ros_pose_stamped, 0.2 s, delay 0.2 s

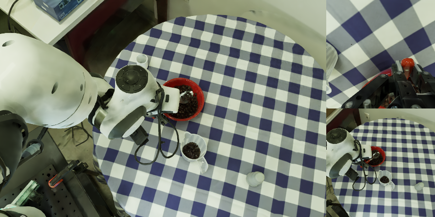R 515 70 72, 17 1 -99, -5 100 0, 17. Camera 346 -188 928, 21 29 -93, 80 -60 0
pose: {position: {x: 0.5152, y: 0.0696, z: 0.0722}, orientation: {x: -0.023, y: 0.996, z: 0.003, w: 0.085}}
gripper: {position: 0.0174}

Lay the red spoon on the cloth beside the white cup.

pose: {position: {x: 0.5138, y: 0.0693, z: 0.0744}, orientation: {x: -0.025, y: 0.996, z: 0.002, w: 0.084}}
gripper: {position: 0.0000}
